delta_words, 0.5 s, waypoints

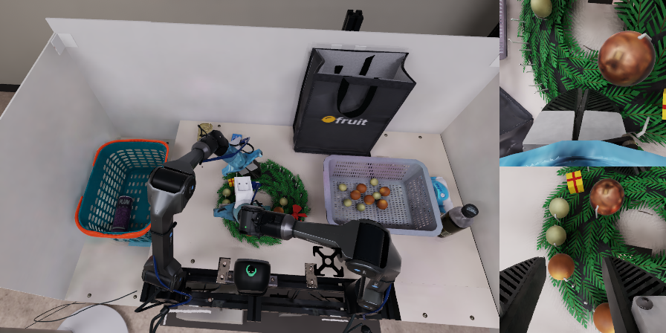R -31 867 361, -18 85 49, 98 14 13, 51. L 31 941 520, 59 80 -4, -80 58 -15, 0. Camera 974, 1 86 51, 100 -1 0

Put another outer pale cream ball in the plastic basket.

R left 43 down 67 away 39 tipaway 2 ccw 2 tipleft 1 open 1 L left 9 down 28 near 8 tipnear 2 tipleft 3
